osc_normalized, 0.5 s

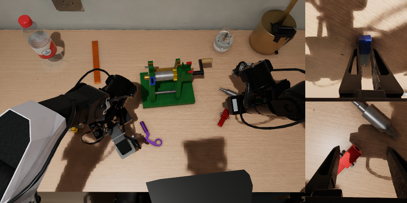R 317 -217 46, 36 8 -93, 6 -100 -6, 61. L 294 152 17, 9 4 -99, -43 90 -1, 14. Camera 100 56 683, 37 -4 -93, -12 -99 0

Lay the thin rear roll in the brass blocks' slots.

[0.065, -0.081, 0.031, 0.009, -0.105, 0.556, -0.33, 0.003, -0.001, 0.001, 0.000, 0.000, 0.000, 1.00]
